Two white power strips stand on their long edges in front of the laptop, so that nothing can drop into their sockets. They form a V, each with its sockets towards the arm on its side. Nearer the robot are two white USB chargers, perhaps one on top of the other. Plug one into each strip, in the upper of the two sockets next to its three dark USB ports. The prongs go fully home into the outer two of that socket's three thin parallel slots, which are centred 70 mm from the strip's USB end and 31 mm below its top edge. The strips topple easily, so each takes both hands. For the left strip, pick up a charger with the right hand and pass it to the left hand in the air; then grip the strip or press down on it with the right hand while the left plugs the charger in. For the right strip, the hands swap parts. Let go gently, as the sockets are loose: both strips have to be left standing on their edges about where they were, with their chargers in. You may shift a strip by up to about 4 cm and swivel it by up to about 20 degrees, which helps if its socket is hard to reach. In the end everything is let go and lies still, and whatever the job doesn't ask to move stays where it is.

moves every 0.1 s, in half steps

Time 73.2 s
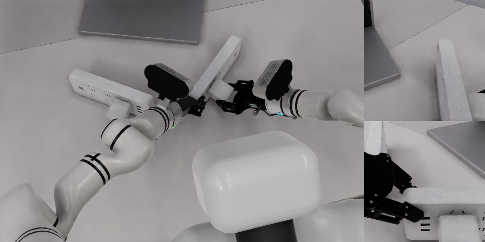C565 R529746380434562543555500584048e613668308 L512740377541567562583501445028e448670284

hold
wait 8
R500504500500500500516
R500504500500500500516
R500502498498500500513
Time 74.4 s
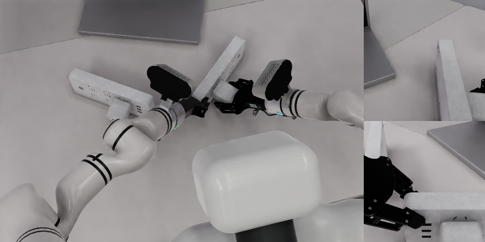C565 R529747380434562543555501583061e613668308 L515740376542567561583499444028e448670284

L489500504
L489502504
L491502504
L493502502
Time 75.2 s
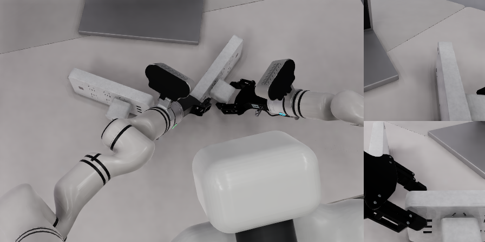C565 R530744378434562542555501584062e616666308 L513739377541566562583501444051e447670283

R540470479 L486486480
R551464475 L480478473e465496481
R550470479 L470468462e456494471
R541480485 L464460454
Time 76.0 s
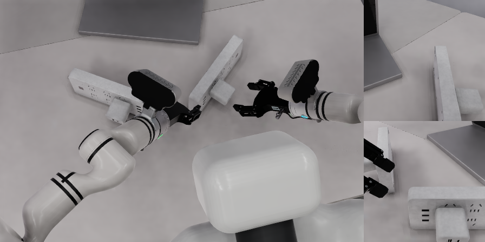C565 R539737373434562542555501584062e627659305 L506728366541566562583501444052e437669275

L495504497
L497504497
L499504498
L499504498
L499504498
L499504498
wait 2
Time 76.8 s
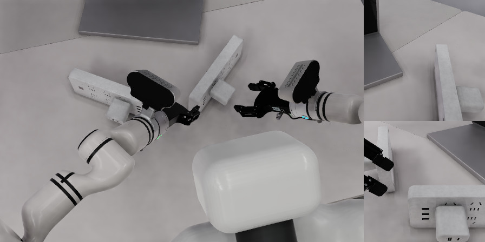C565 R539737373434562542555501584062e627659304 L506729366541567562583501444052e436669275

hold
hold
hold
hold
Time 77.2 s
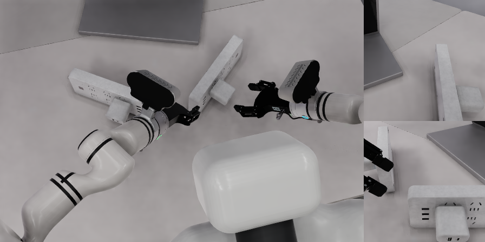C565 R539737373434562542555501584062e627659304 L506729366541567562583501444052e436669275

hold
hold
hold
hold
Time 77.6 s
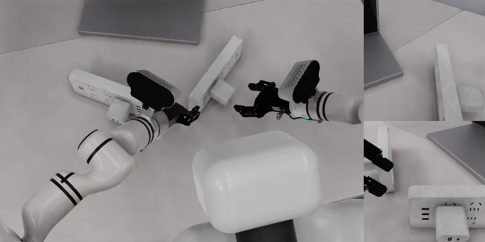C565 R539737373434562542555501584062e627659304 L506729366541567562583501444052e436669275

hold
hold
hold
hold
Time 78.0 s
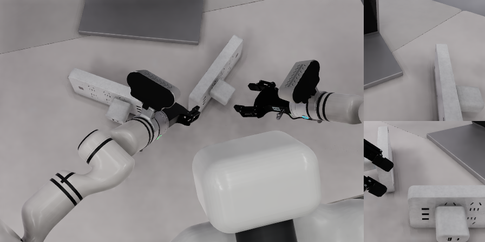C565 R539737373434562542555501584062e627659304 L506729366541567562583501444052e436669275

done
